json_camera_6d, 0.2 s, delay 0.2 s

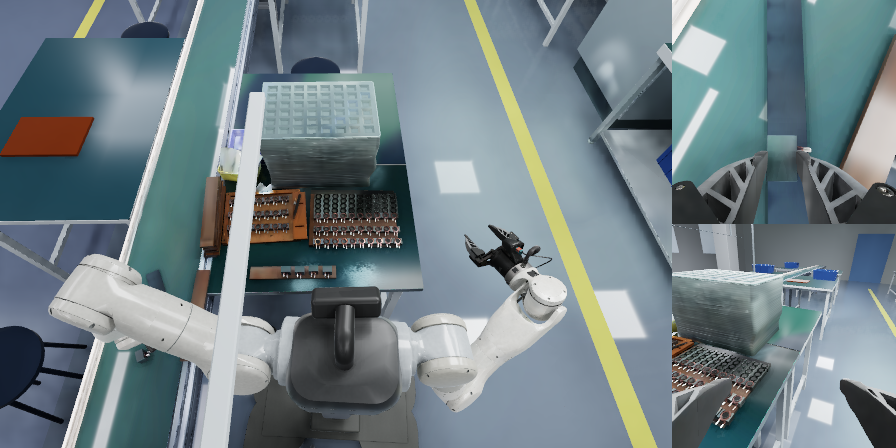R 417 31 1055, -37 -64 68, 92 -34 18, 82. L -551 302 1116, -17 21 96, 89 -38 24, 21. Camera 1204, 2 -50 -86
{"right": {"position": [0.417, 0.031, 1.055], "rotation": [-0.117, -0.692, -0.713, 0.921, -0.344, 0.183], "gripper": 0.082}, "left": {"position": [-0.551, 0.302, 1.116], "rotation": [-0.414, -0.902, 0.124, 0.895, -0.379, 0.236], "gripper": 0.021}}

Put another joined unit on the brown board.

{"right": {"position": [0.417, 0.031, 1.055], "rotation": [-0.117, -0.692, -0.713, 0.921, -0.344, 0.183], "gripper": 0.082}, "left": {"position": [-0.549, 0.298, 1.116], "rotation": [-0.400, -0.907, 0.127, 0.902, -0.366, 0.228], "gripper": 0.000}}
